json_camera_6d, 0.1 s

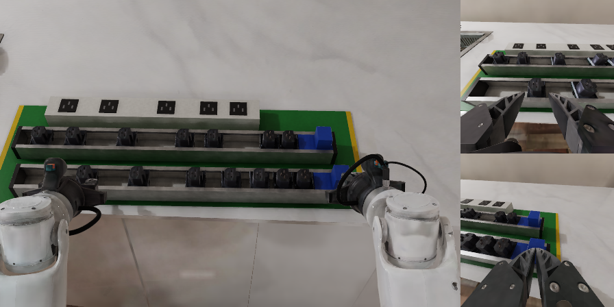R 234 43 963, -15 -28 95, 99 -12 12, 0. L -303 60 963, 0 -25 97, 100 1 0, 41. Camera 884, 2 -61 -79
{"right": {"position": [0.234, 0.043, 0.963], "rotation": [-0.080, -0.952, -0.295, 0.986, -0.120, 0.119], "gripper": 0.000}, "left": {"position": [-0.303, 0.060, 0.963], "rotation": [0.011, -0.968, -0.251, 1.000, 0.010, 0.005], "gripper": 0.041}}

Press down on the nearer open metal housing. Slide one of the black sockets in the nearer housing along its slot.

{"right": {"position": [0.232, 0.041, 0.976], "rotation": [-0.079, -0.952, -0.297, 0.986, -0.119, 0.118], "gripper": 0.000}, "left": {"position": [-0.302, 0.058, 0.971], "rotation": [0.014, -0.968, -0.252, 1.000, 0.013, 0.005], "gripper": 0.040}}
